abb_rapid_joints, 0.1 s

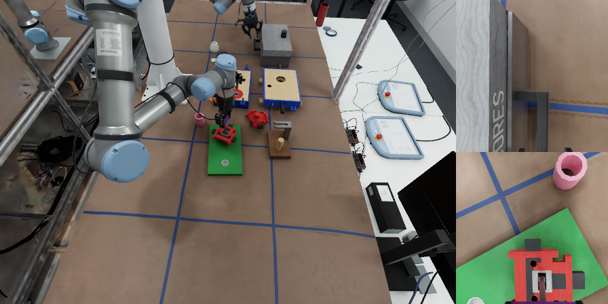R joints 42 -89 124 -92 117 -99, 368 -385 154, 0 0 -100, 40 92 0, 65. L joints -47 -96 -107 -111 -110 31, 503 420 116, 24 0 -97, -97 -2 -24, 42. Camera 421 -1147 986, -3 58 -82, 100 6 1
T_ROB_R: MoveAbsJ [41.7,-88.9,124.3,-91.6,116.8,-99.1], vmax, fine, tool0;
T_ROB_R: g_MoveTo 64.6;
T_ROB_L: MoveAbsJ [-47.1,-96.5,-107.0,-110.8,-110.4,31.0], vmax, fine, tool0;
T_ROB_L: g_MoveTo 42.0;

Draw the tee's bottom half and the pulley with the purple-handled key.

T_ROB_R: MoveAbsJ [41.4,-89.2,123.8,-90.8,116.7,-98.8], vmax, fine, tool0;
T_ROB_R: g_MoveTo 24.1;
T_ROB_L: g_MoveTo 41.6;
